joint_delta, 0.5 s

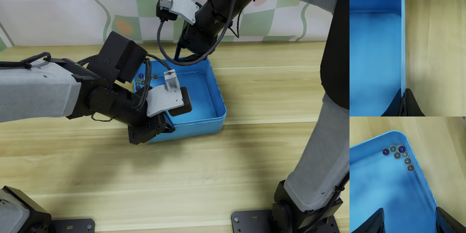R joints 16 103 82 -53 -26 -55, 356 -50 121, 11 49 -87, 96 -26 -2, 50. L joints -36 81 37 -17 29 38, 200 -17 58, 7 -65 -76, -99 -13 2, 3. Camera -84 1 550, 53 -5 -84, -5 -100 3

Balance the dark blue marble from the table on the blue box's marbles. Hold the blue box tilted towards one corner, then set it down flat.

R498492499500498493501 L500515501509467489497
